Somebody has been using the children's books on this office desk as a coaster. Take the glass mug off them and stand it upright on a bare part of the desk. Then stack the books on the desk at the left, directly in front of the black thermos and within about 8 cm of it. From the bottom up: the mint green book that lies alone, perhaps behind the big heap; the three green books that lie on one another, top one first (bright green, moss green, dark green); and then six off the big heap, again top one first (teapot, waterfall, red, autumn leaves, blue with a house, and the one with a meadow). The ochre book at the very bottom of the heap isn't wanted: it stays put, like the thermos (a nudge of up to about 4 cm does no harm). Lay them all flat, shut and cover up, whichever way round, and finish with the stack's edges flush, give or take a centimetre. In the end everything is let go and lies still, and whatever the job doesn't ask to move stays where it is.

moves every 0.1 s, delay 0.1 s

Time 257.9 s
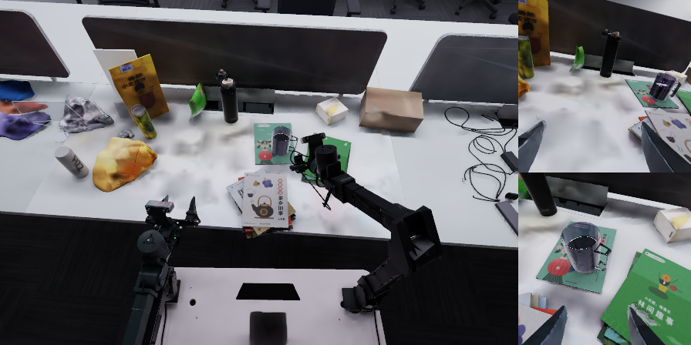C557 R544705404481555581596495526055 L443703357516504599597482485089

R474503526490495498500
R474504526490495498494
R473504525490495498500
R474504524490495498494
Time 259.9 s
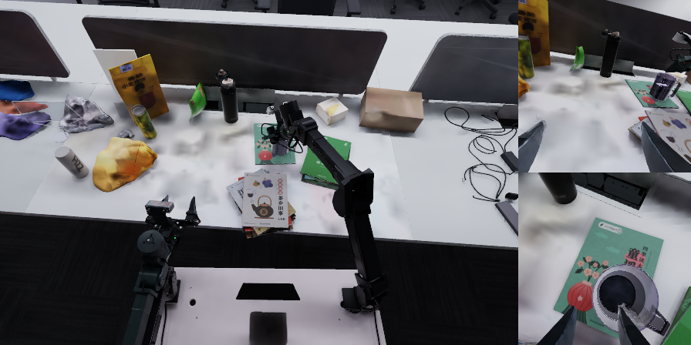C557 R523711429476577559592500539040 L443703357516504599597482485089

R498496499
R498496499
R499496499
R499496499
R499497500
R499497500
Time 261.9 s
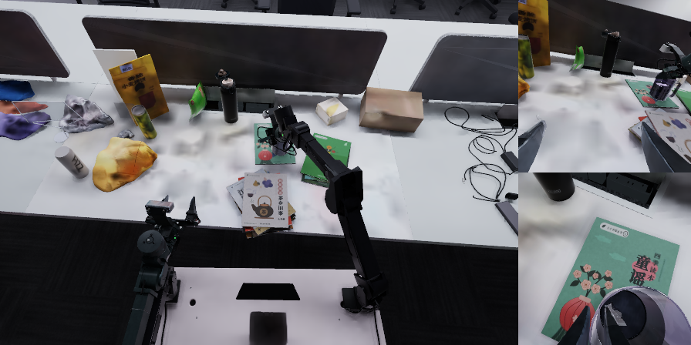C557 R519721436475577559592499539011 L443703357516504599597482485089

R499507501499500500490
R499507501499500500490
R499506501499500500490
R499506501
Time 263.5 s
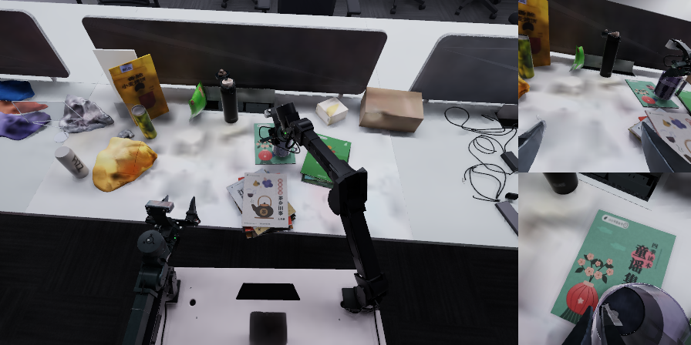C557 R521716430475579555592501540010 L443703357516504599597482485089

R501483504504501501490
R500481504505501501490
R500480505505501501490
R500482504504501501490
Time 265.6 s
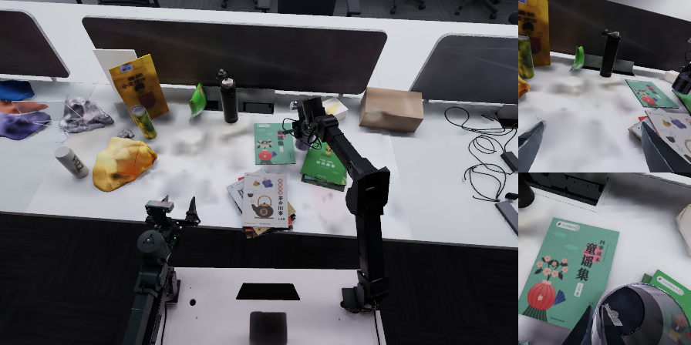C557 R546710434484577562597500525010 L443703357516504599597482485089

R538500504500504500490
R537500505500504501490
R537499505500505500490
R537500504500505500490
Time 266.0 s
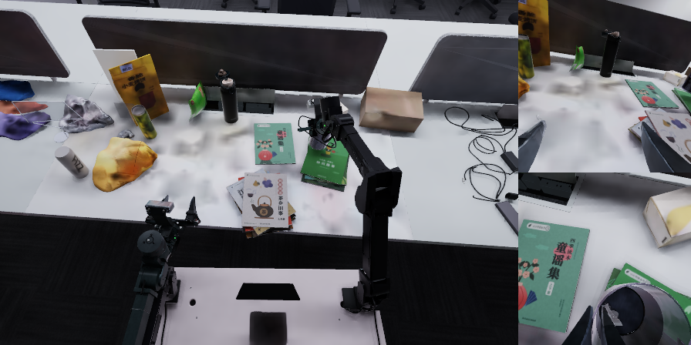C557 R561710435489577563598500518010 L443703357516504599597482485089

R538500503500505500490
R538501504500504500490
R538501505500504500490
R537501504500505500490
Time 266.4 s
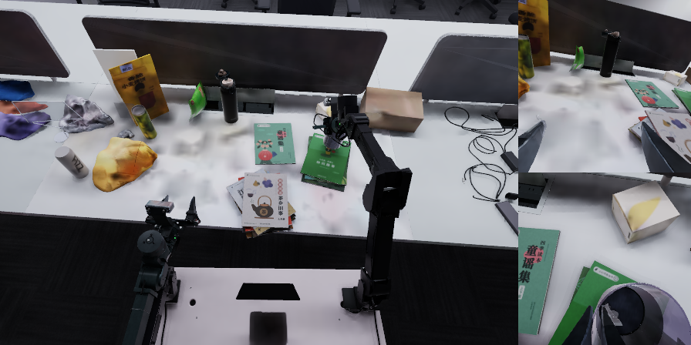C557 R576710437494577563599500510010 L443703357516504599597482485089

R537502504500505501490
R537502505500504501490
R537503506500504500490
R538506506499505500490
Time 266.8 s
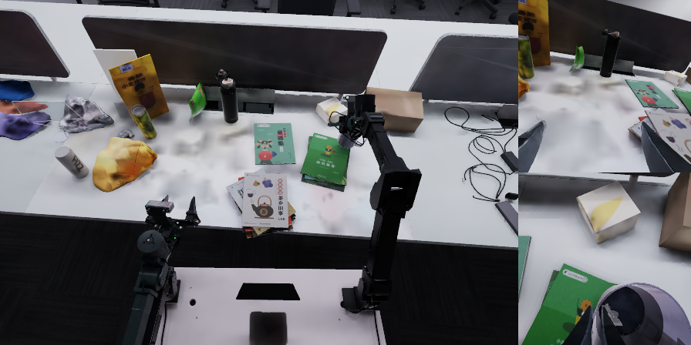C557 R591708438499576565600500502010 L443703357516504599597482485089

R537510504498505500490
R537511503498504500490
R537511503498504500490
R537511504498504501490
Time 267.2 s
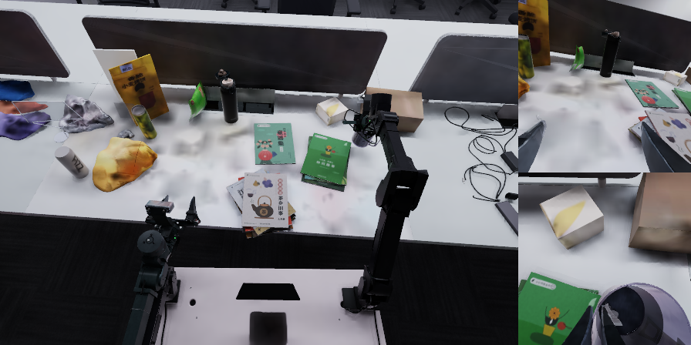C557 R606709440504576565600499494010 L443703357516504599597482485089

R537512504498505501490
R536513503498505501490
R536515503498504501490
R536516504498504501490
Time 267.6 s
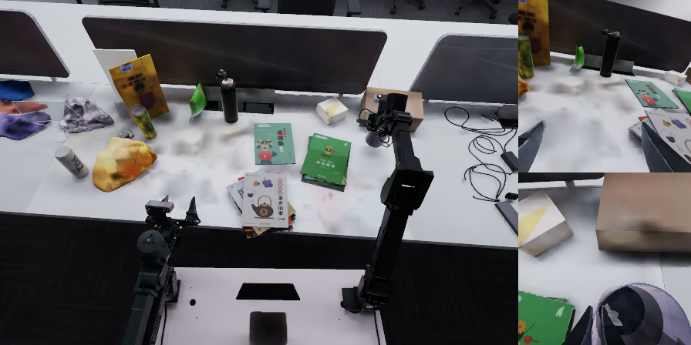C557 R621711441510576564599499486010 L443703357516504599597482485089

R536519503498504501490
R535521503498505501490
R524522502498503501490
R514523501498502501490
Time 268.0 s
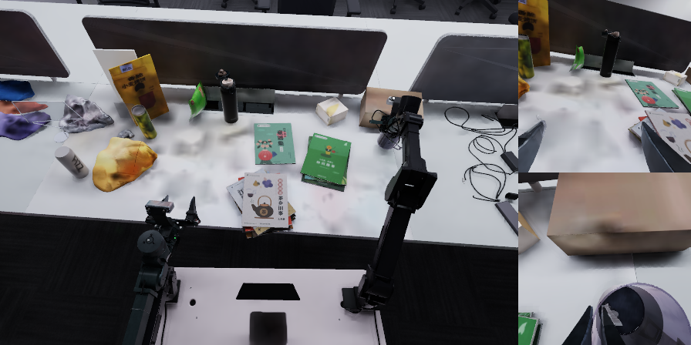C557 R634717442514577563598499479010 L443703357516504599597482485089

R505521501
R502520502
R502519501500500501490
R502516501
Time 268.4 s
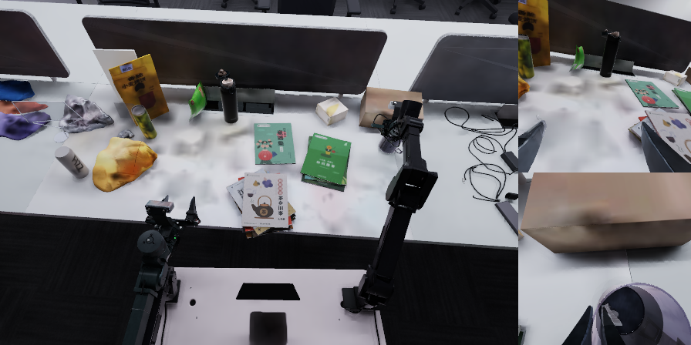C557 R636722442515577563598499478010 L443703357516504599597482485089

R502512501
R500513498
R500513497497500502514
R500514497497500502500
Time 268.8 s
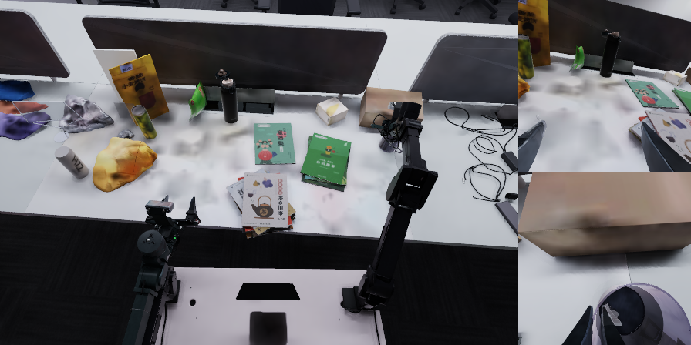C557 R636722443515575564598499478012 L443703357516504599597482485089

R500514497497500502500
R499516495496500502491
R498515495496500502490
R498511497497500502494
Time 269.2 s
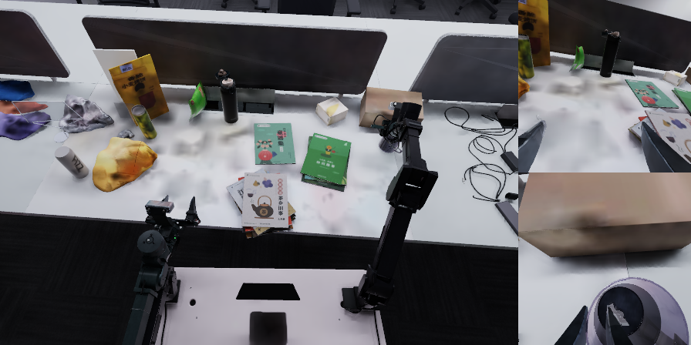C557 R637723443515575564597499478015 L443703357516504599597482485089

R498509497
R497508497
R498508496
R498507496498500501522
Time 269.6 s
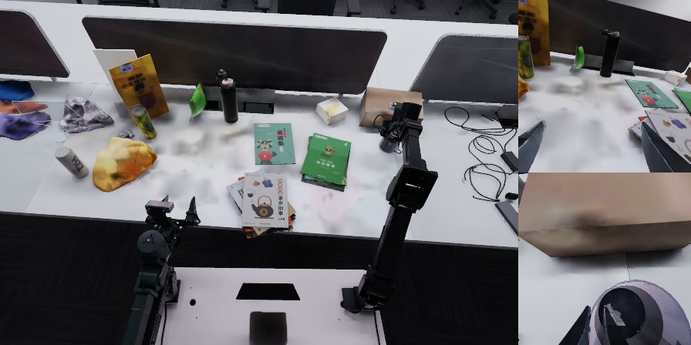C557 R637723443515575564597499478014 L443703357516504599597482485089

R498507497498500501522
R498496495498500500514
R499485494
R498471491
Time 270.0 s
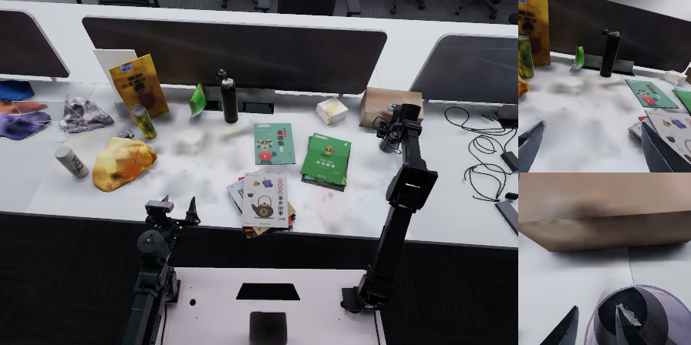C557 R636725441514578561597500478037 L443703357516504599597482485089

R499458489
R500460495504500498500
R502472501505500498500
R503484504504500498500
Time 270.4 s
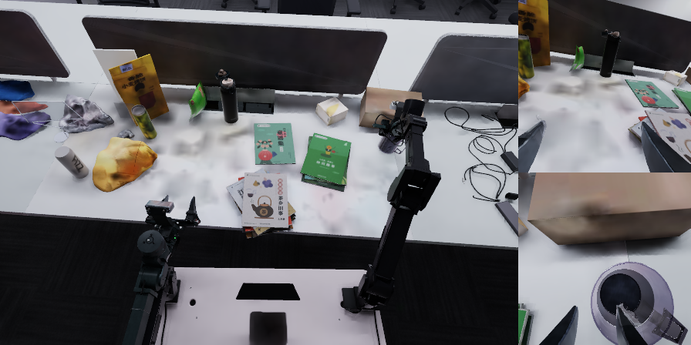C557 R635718438513579560597501478037 L443703357516504599597482485089

R503485504504500498500
R503485505505500498500
R503486505505500498500
R502487504504500498500
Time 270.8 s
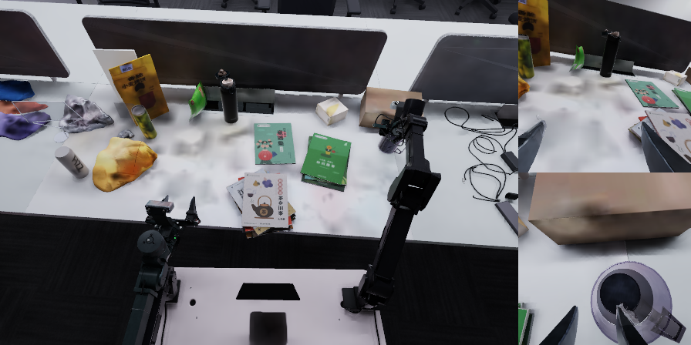C557 R635717438513579560597501478037 L443703357516504599597482485089

R501488503503500498500
R501493502
R501496501
R500498501
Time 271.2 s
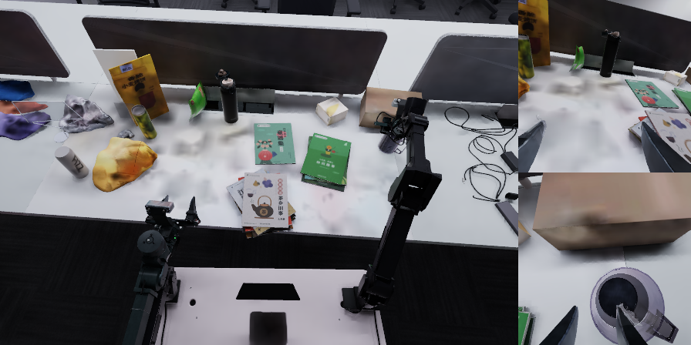C557 R635715439515577562597500477037 L443703357516504599597482485089

hold
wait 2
R496498500500499501500 L503501504499500500500
R491496500 L505503508498501500500
R480494500500496502500 L511504518497501500494
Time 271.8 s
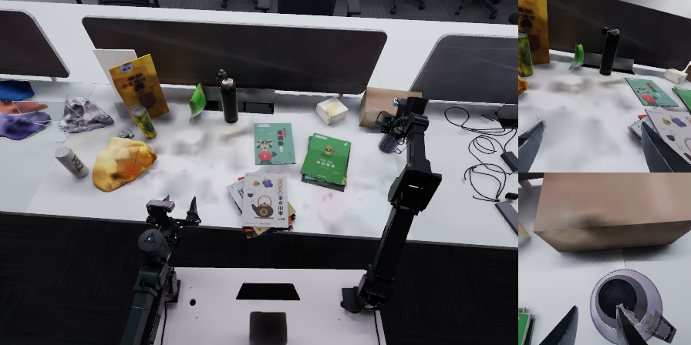C557 R635714439515577562597500477037 L444704358517507598597482485089

R470493501500495503500 L515504525496502500494
R463497501499494504500 L518502530496502500492
R462501500499494505500 L518497532498502499495
R462503499499494505500 L520497533498502498492
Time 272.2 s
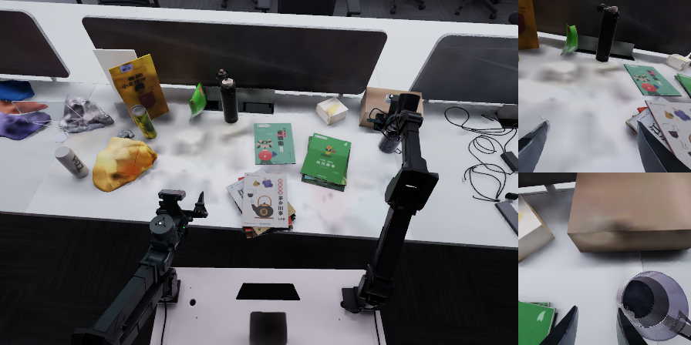C557 R623711440508577564599502484037 L451710368520519596597482484080

R464503499499495505500 L520499532497502498494
R463503501500495504500 L520501532495502499493
R462504501500495504500 L520504532494502499495
R463505501500495505500 L521506532494503499493
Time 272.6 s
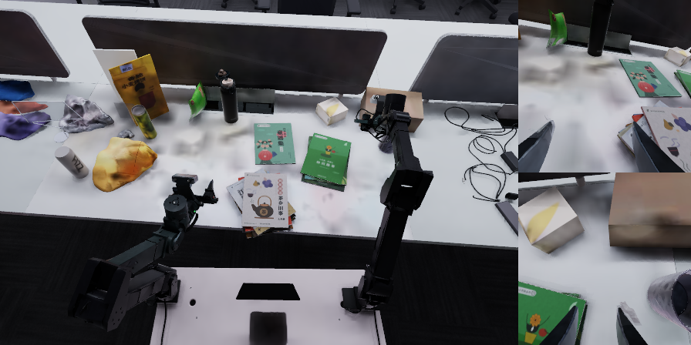C557 R610712440501577564599506491037 L459712380523527594596480482071

R464505501500495505500 L520508531494503499495
R464507501500495504495 L521507531494503500492
R463507501500495504495 L522508531493503500494
R463508501500494505500 L522510530491503500492
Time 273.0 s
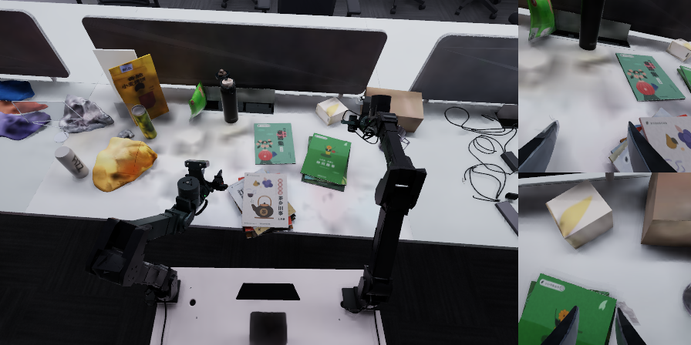C557 R596714441494577564599510497033 L466715392525535590596479481061

R464508501500494505500 L521513529491503500495
R465509501500495504500 L521513528491504500493
R464510501500495504500 L522513528491504500495
R463512501500495504500 L522512528491504499493
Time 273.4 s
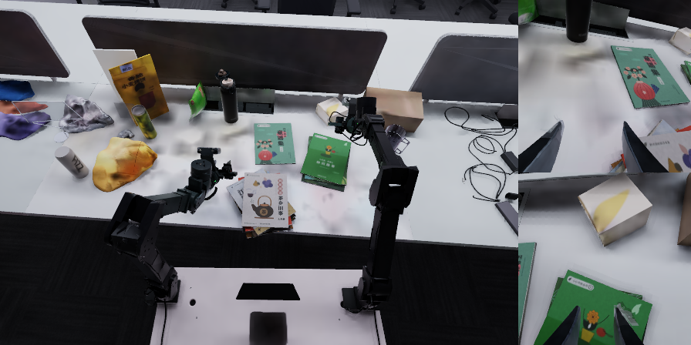C557 R583716441486576564599515504032 L474719404528544585595477480053

R464513501500495505500 L522513528490503500495
R465515501499495505500 L521513528490503500492
R465517501499494505500 L522513527490503500495
R465520500498494504500 L521514527490504500493
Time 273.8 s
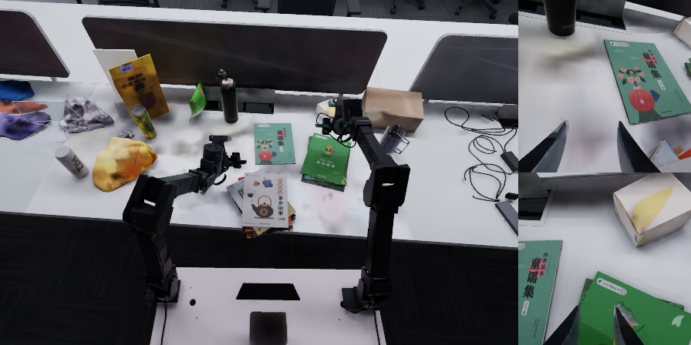C557 R570718442478574564598519511032 L482724416531553579595475480044

R465520500498495504500 L522513527490504500495
R465521500498495504495 L521513527490504500492
R466521501499495504495 L521513526490503500494
R468521501499494504500 L521513524490503500492
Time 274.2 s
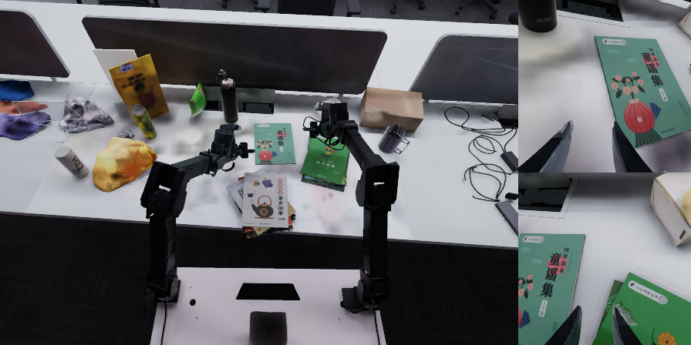C557 R558724443471573562596523518028 L490728428534561571594473479036

R471521500499495504500 L519512521491503500495
R479517500499496503500 L514509514493503500500
R483515500499497503500 L511507511494502500495
R486516500499498502500 L511505510495502500495
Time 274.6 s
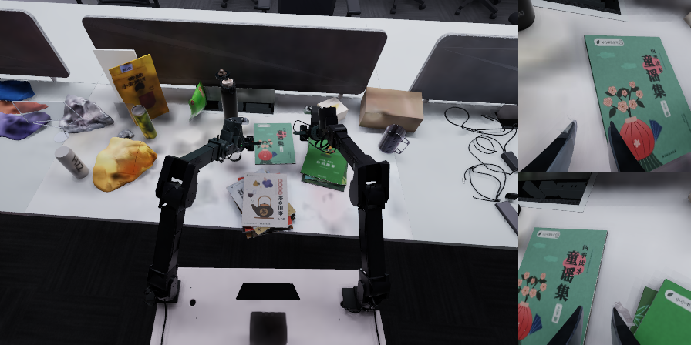C557 R549728443466572560594526523028 L495732436535567565593471479029

R487515499499498502500 L510505509496502500500
R488514499499498502500 L509505506496502500500
R490513498498498502500 L507503505496502500500
R493513498498498502500 L506501503497501500500
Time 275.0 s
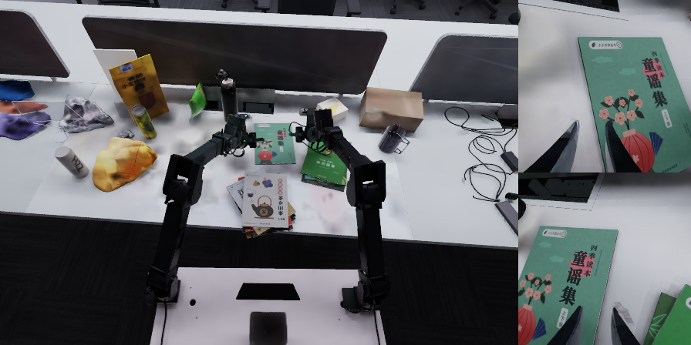C557 R546730443464571560593527525028 L498733440536570562593470479027

R493512498 L505501502
R493511499 L505502503498501500500
R492513498 L506502504
R493514498498498501500 L506501503497501500500
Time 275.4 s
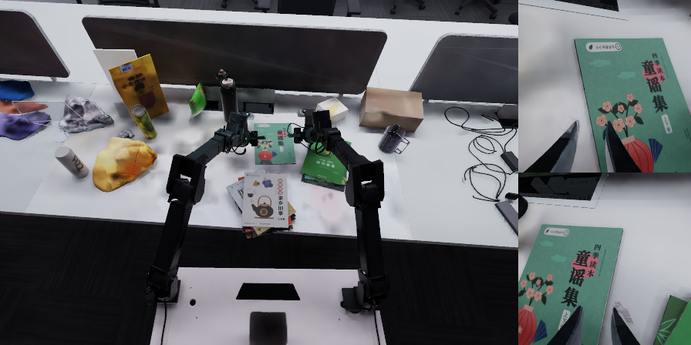C557 R544732444462571560593528526028 L500734442536571560593470479027

R496511498 L504500501
R498509498 L503500498
R499507499 L502500497
R499507499 L502499498
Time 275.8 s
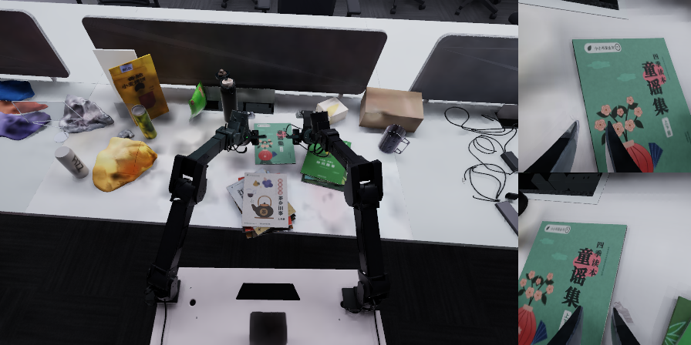C557 R543733443462571559592528526028 L500735443536572559593470479027

R499507499 L502499498
R499505499 L502499498
R500503499 L502499499
L501498499
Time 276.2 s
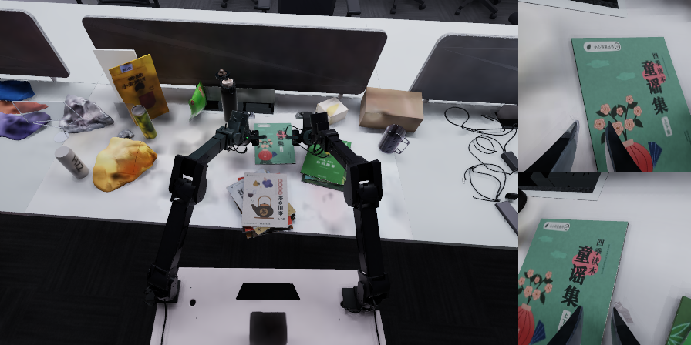C557 R543734443461571558592529526028 L500735442537572559593470479027

hold
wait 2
R500510500498500500500 L500507500501501500500
R500518500497499499500 L501514500
R501516499 L501512501
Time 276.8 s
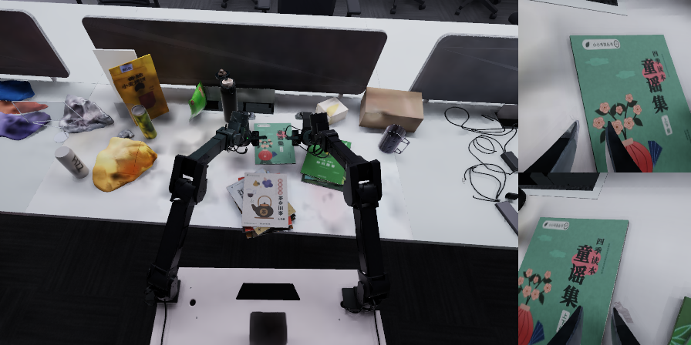C557 R542738443461572557592529526028 L501737442537572558593470479027

R501512499 L501512501500501500500
R501509500499500500500 L501513500
R500511499 L500515499
R500511498498499499500 L499513500
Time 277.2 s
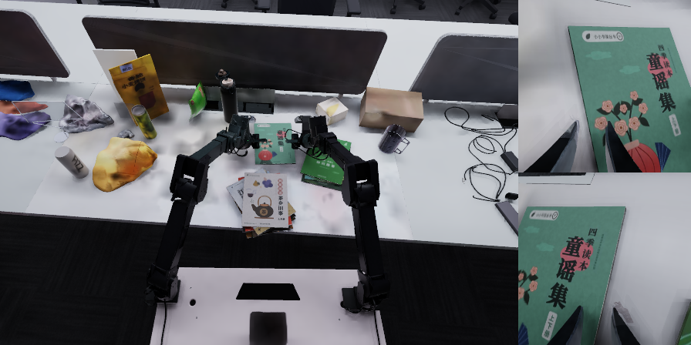C557 R543742443461574555592529526028 L501741441537573557593469479027

R500506500 L500509501
R501509498 L500508500500501501500
R502511496497500499500 L499509499
R502513495497501498500 L499510498499501501500
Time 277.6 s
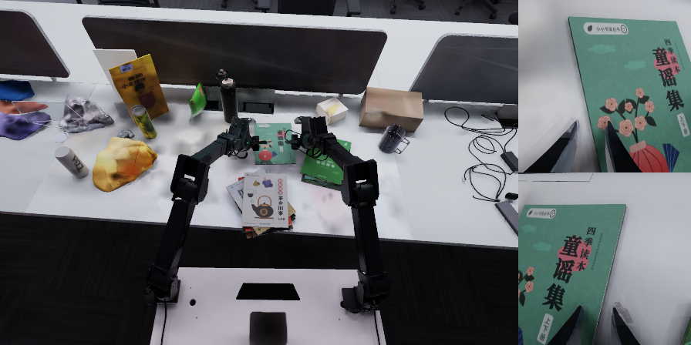C557 R543742444460573556592530527027 L501743441538573558593469478027

R502515494496501498500 L499511497
R502515493496501498500 L499511497
R502515493496501498500 L498511497
R502515493496501498500 L498511496497500502500
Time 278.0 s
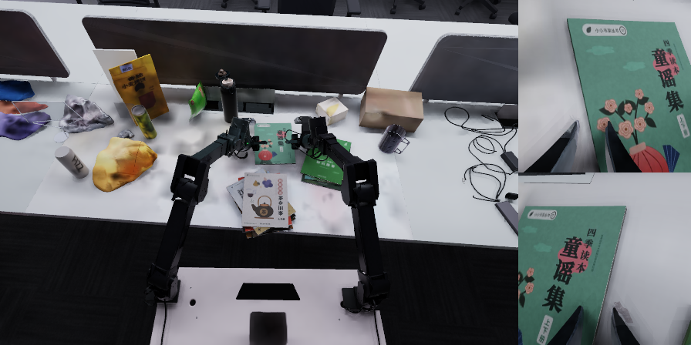C557 R542742444460572557592530527027 L501742442538572558592469478027

R503515492495501498500 L498511496497500502500
R503515492495501497500 L498512496497500502500
R503515492495501497500 L498511496
R502514492495500498500 L498511496
